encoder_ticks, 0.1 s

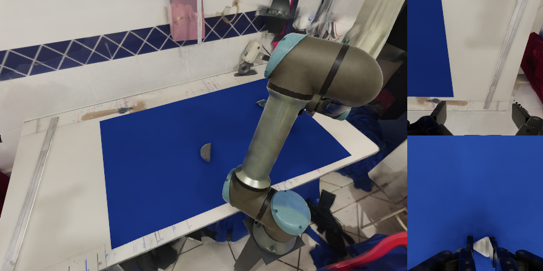R joints 34 -65 110 -136 -90 -81, 420 -706 17, 0 0 -100, -43 90 0, 23. L joints 72 -127 111 -103 -81 -15, 373 385 446, 51 1 -86, -1 100 0, 87. Camera -119 -8 821, 61 -24 -75, -38 -93 -1
2433,1310,3301,503,1023,1126,23,2872,599,3310,871,1125,1876,87

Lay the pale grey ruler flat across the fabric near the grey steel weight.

2433,1264,3279,571,1023,1126,0,2872,599,3310,871,1125,1876,87
